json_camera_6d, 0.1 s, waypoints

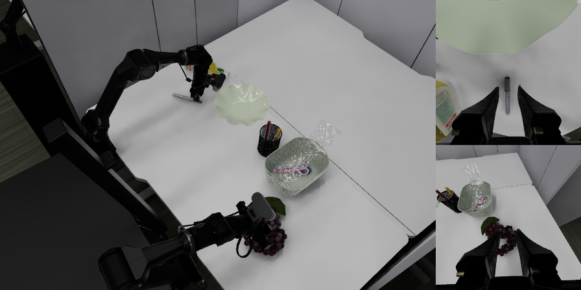R 144 220 1108, 66 6 75, 48 73 -48, 31. L -79 -207 1605, -10 55 83, -33 77 -54, 36. Camera 1259, 0 -56 -83
{"right": {"position": [0.144, 0.220, 1.108], "rotation": [0.576, -0.679, -0.455, 0.485, 0.732, -0.479], "gripper": 0.031}, "left": {"position": [-0.079, -0.207, 1.605], "rotation": [0.937, 0.333, -0.106, -0.335, 0.769, -0.545], "gripper": 0.036}}

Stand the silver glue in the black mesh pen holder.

{"right": {"position": [0.143, 0.221, 1.108], "rotation": [0.580, -0.674, -0.457, 0.481, 0.736, -0.476], "gripper": 0.032}, "left": {"position": [-0.079, -0.196, 1.620], "rotation": [0.938, 0.329, -0.109, -0.333, 0.770, -0.544], "gripper": 0.036}}
